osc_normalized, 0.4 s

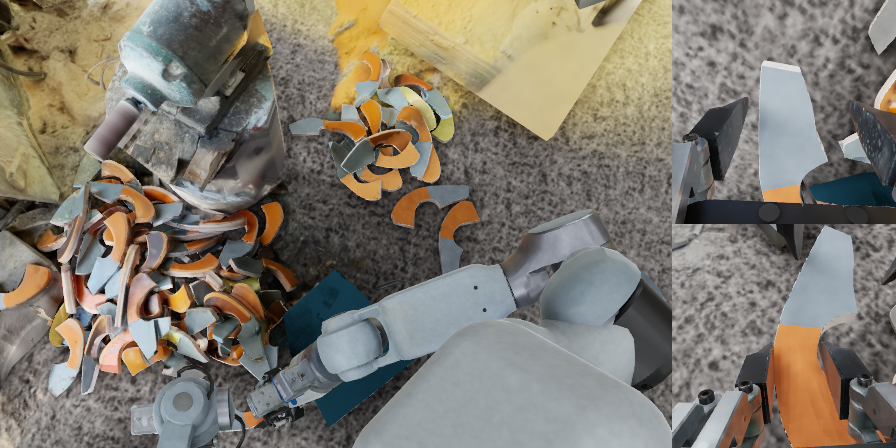R 244 129 122, 17 62 -76, 97 -26 0, 30. L 295 183 123, 3 4 -100, 78 -63 0, 65. Camera 118 53 1448, 20 -20 -96, -71 -70 0

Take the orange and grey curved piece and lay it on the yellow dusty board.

[0.031, -0.119, 0.019, 0.003, 0.001, 0.002, 1.00, -0.009, 0.019, 0.215, -0.090, -0.034, -0.002, -0.28]
